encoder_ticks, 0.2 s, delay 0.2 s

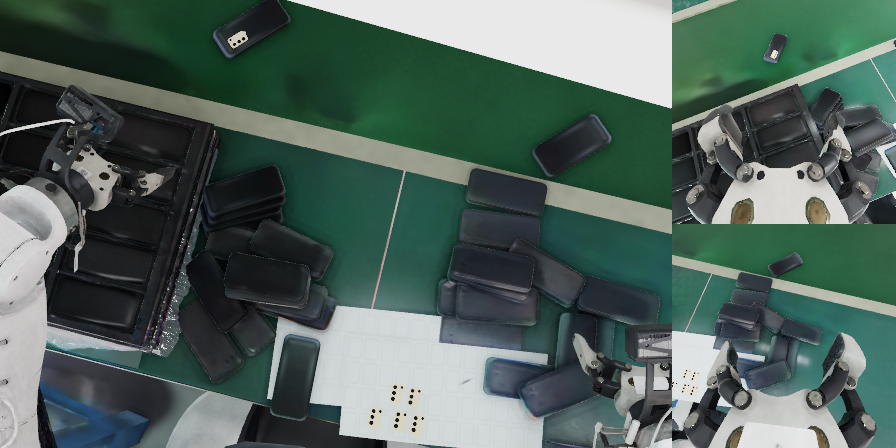R joints -121 -61 122 -133 -45 -16 49, 354 -349 163, 78 22 -58, 27 -96 0, 120. L joints 90 -74 -110 -121 56 -27 -67, 439 322 184, 75 -26 -61, -35 -94 -3, 113. Camera 237 2 1148, 17 4 -99, 24 -97 0
676,1358,3441,536,1535,1871,2607,120,3071,1206,796,670,2681,1741,1284,113

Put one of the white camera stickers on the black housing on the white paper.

676,1358,3441,536,1535,1871,2607,120,3152,1253,907,564,2662,1704,1228,86
